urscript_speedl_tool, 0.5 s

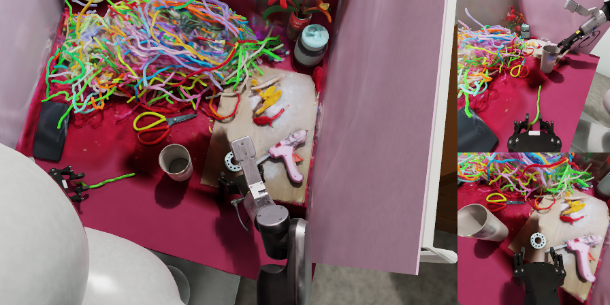R 25 888 187, -24 76 60, 94 2 34, 69. L -359 899 163, 68 66 32, 43 0 -90, 26. Camera 934, 0 97 26, 100 0 0

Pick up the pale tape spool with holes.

speedl(in_tool([0.008, 0.015, 0.009, -0.04, -0.05, -0.03]), a=5) # right
rq_move(0) # right
speedl(in_tool([-0.009, 0.007, -0.002, -0.01, -0.03, 0.00]), a=5) # left
rq_move(163) # left
